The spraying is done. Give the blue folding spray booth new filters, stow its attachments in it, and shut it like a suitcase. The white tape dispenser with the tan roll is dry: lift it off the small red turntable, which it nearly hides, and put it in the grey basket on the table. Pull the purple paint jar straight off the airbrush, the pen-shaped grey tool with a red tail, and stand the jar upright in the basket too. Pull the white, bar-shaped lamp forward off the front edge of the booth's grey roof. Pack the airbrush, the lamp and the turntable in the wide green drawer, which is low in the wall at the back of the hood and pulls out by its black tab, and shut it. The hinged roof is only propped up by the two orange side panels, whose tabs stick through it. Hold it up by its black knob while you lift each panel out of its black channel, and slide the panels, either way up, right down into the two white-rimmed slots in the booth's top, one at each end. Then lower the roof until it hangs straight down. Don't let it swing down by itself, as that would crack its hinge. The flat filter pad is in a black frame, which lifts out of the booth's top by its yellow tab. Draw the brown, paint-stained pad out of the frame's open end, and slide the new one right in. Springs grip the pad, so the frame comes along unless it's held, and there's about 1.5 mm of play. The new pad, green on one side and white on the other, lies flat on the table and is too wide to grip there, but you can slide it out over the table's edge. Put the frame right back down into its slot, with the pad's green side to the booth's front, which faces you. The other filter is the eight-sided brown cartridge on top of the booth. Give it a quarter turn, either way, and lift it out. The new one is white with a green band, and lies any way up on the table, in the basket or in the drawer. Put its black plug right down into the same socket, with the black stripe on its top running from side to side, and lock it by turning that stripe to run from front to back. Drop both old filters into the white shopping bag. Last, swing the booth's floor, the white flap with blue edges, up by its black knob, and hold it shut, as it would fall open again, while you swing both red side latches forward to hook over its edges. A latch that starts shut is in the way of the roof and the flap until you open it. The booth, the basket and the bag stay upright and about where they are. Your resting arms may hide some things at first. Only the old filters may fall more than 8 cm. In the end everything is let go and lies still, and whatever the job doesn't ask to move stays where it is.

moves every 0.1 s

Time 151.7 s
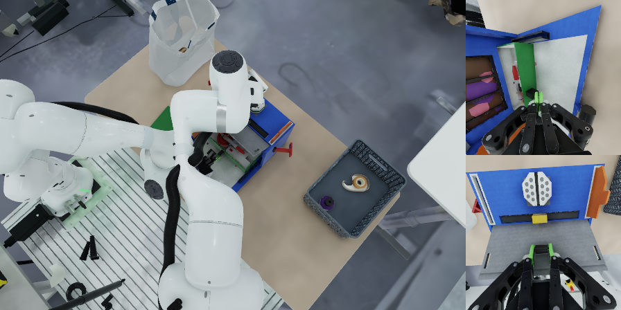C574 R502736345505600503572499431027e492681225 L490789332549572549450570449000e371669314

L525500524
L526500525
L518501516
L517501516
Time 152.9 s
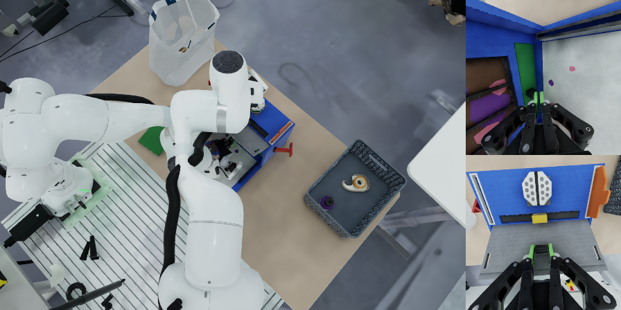C574 R502736345505600503572499431027e492681225 L504787345549572549449569449007e379674318

L473476480503505504520
L475480489506510507512
L480485498506512509500
L481484497507513510500
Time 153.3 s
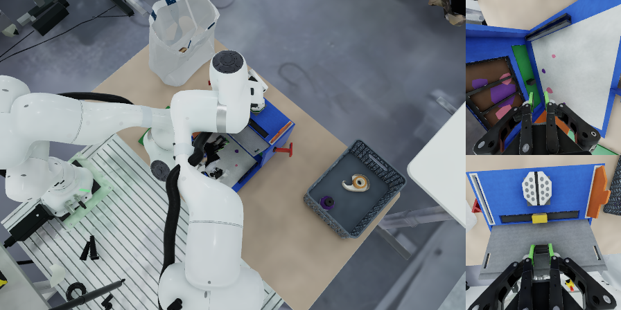C574 R502736345505600503572499431027e492681225 L495779341549573548438568461024e369669316

L480482496507513510500
L479483496507513510500
L480484497507514510500
L480484498507514510500
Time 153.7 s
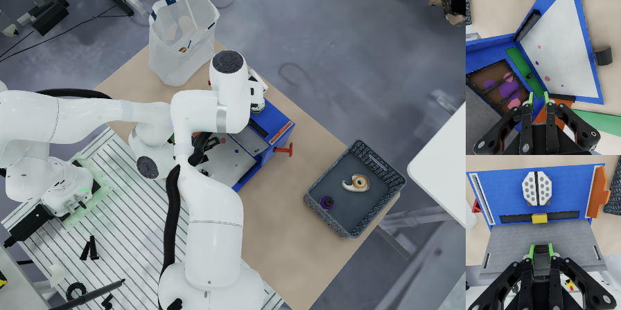C574 R502736345505600503572499431027e492681225 L487770339549574546421560487024e356665315

L480483497507514510500
L480483496507513510500
L479483497507513510500
L480483496507514510500
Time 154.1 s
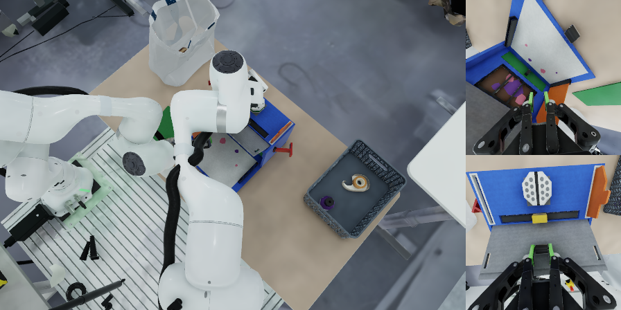C574 R502736345505600503572499431027e492681225 L480764338548576545414550508024e346663314

L480483499506514510500
L481484500507513510500
L483485503507513510500
L485485504507514510500
